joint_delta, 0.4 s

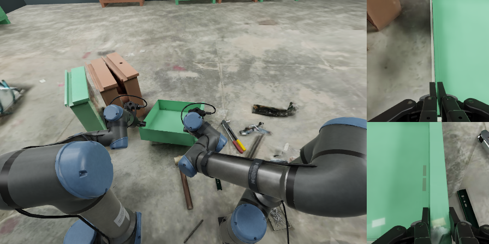R joints -43 -81 -133 -42 62 56, 471 -171 173, 50 -16 -85, -25 -97 4, 26. L joints -85 -95 -126 -19 78 15, 563 164 162, 51 -16 -85, -25 -97 4, 4. Camera -121 -63 912, 68 -4 -74, -7 -100 -1

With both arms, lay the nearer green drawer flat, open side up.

R491467480572486490474 L496462489573496491496
